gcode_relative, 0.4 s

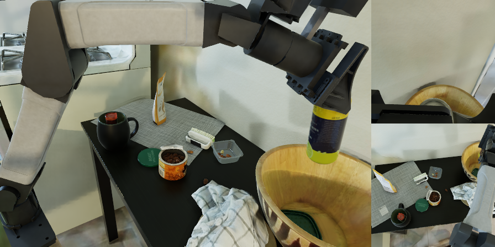R 464 -384 334, 72 -62 -32, -65 -76 1, 54. Camera 1 -464 503, 62 59 -52, 71 -70 6

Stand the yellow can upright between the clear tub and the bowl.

G91 G1 X39.0 Y43.6 Z0.5 A0.2 B0.0 C4.8 S13.0
